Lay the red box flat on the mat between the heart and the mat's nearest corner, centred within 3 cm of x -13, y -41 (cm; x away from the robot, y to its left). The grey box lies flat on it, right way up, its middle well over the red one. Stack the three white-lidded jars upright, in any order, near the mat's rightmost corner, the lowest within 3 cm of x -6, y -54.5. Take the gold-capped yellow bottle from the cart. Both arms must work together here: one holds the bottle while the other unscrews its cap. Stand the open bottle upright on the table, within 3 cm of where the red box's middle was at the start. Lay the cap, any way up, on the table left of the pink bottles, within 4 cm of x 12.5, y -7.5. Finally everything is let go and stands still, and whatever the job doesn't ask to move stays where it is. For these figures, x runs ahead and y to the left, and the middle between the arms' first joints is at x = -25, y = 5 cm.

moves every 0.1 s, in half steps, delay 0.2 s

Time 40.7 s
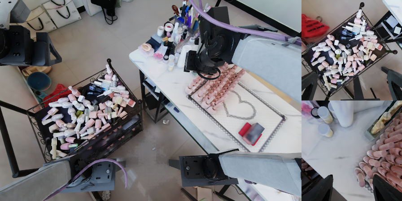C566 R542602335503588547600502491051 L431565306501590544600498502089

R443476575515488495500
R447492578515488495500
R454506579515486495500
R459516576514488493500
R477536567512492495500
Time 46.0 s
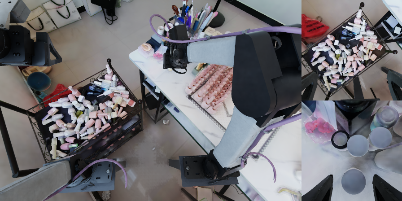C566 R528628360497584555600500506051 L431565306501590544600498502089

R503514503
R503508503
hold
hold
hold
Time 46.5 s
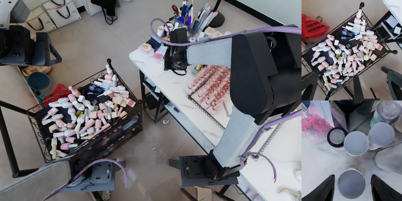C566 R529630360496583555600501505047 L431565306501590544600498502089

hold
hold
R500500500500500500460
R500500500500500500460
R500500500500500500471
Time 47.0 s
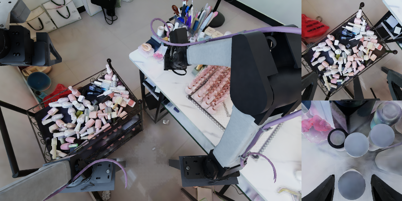C566 R529630360496583555600501506030 L431565306501590544600498502089

R500502500500500500471
R500500500500500500471
R498472499
R500444497
R495404488
R488362480
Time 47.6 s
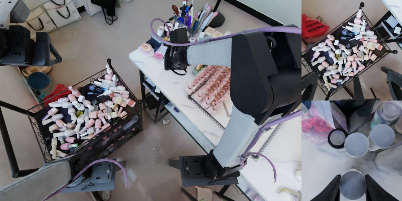C566 R529630360496584555600501506030 L431565306501590544600498502089

R486334470506500502490
R490328457509500502490
R516368445503508500490
R545408438498518499490
R564436444497526497490
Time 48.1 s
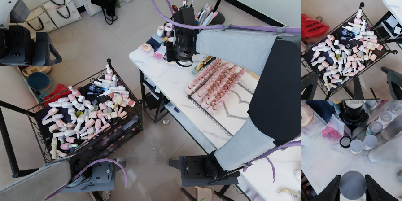C566 R528607355494583556600502508030 L431565306501590544600498502089

R578452446498530496490
R589462445500530497490
R590466448500528497490
R590466450501528498490
R586464452504526498490
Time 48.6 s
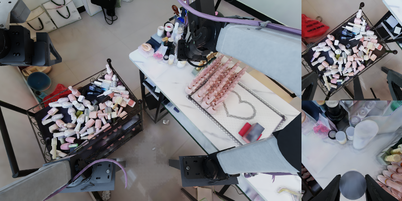C566 R541600346502584554600501494030 L431565306501590544600498502089

R583466452504526498490
R583470450504526498490
R583472452504526498490
R581476451501526498490
R581478451501524498490
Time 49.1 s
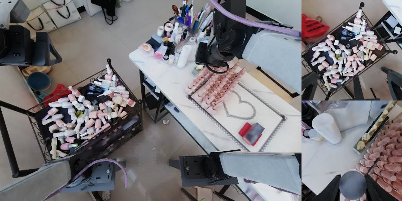C566 R557597338511584554598501479030 L431565306501590544600498502089

R580480450503522500490
R573482452503520500490
R570482452503518500490
R567482455502516501490
R565484455502516501490
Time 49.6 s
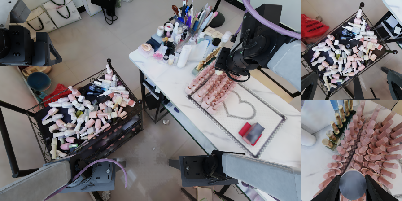C566 R575596330520584551593501462030 L431565306501590544600498502089

R566486454502516501490
R566488454503514503490
R562490455503514503490
R563492457504514501490
R564494460504512501490
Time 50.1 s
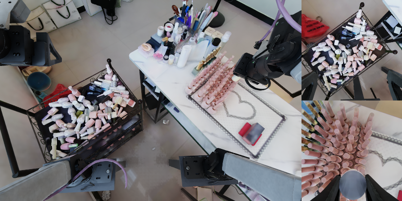C566 R591596321526584547586502449030 L431565306501590544600498502089

R560494464506512500490
R564494468507514498490
R566496472508514497490
R567498473507514495490
R572504472505514497490
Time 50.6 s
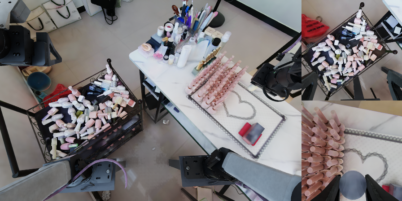C566 R605599312531585543579503438030 L431565306501590544600498502089

R570512473505514497490
R569516475504514498490
R569516475505514497490
R573514476505514497490
R572512477505514494490
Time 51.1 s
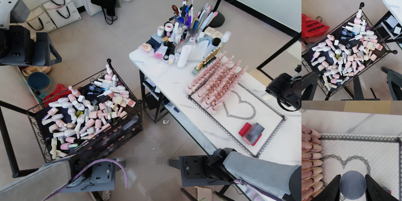C566 R620604304536585538569503428030 L431565306501590544600498502089

R573514476505516494490
R573514476505516494490
R575514477505516494490
R571524479505514494490
R568530485506512492490
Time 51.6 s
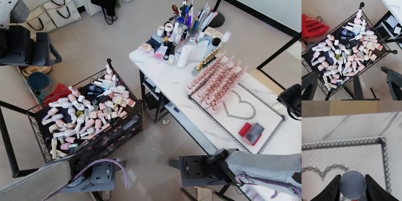C566 R635611296541585532558503419030 L431565306501590544600498502089

R562528492506510492490
R543534500506506492490
R523536507506502492490
R511532509505498494490
R511518509505498494490
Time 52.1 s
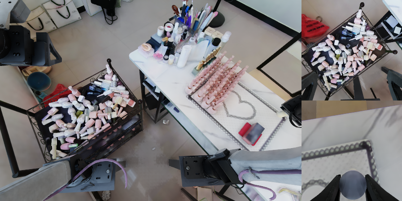C566 R644621292543585529552503415030 L431565306501590544600498502089

R514510512506498492490
R512506510506500492490
R509510508505500494490
R506510508
R506508508
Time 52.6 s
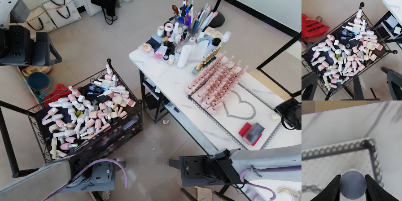C566 R644627293544584530553503415030 L431565306501590544600498502089

R509506505501500496490
R510506501500502494490
R510504498
R508500499
R508496499
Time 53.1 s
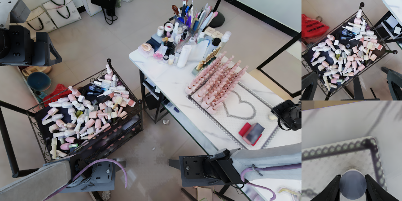C566 R644630293545584531553503415030 L431565306501590544600498502089

R506496500
R504496498
R504496498
R504496498
R504496498
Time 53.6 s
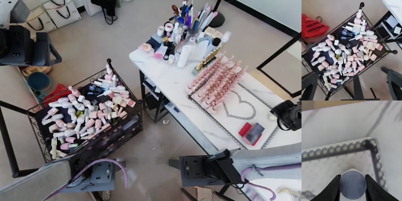C566 R645630293545584531553503415030 L431565306501590544600498502089

R504496498
R504496498
R504496498
R504496498
R503496500
R503496500
R503496500
R502496501
R502496501
R502496501
R502496501
R502496501
R502496501
R502496501
R502496501
R502496501
R502496501
R502496501
R502496501500500500523
R502496501500500500523
R502496501500500500520
